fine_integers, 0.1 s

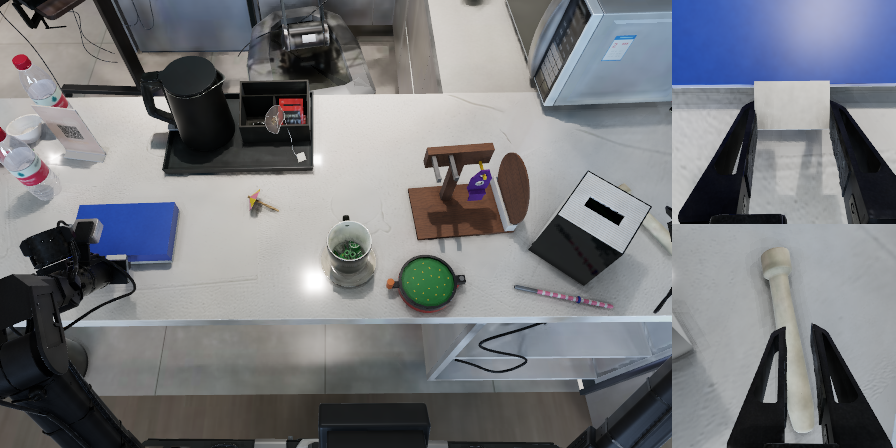R 475 -621 127, 78 3 -63, 30 -90 32, 15. L 384 478 42, 58 2 -82, 5 -100 1, 40. Camera 2 28 918, 48 1 -88, 1 -100 0
47452,-62081,12682,26205,6211,12700,1531,38421,47772,4234,-29854,-731,-9521,4001

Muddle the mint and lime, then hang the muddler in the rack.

47103,-63499,9762,26354,6709,12235,1581,38420,47772,4235,-29858,-731,-9526,3748
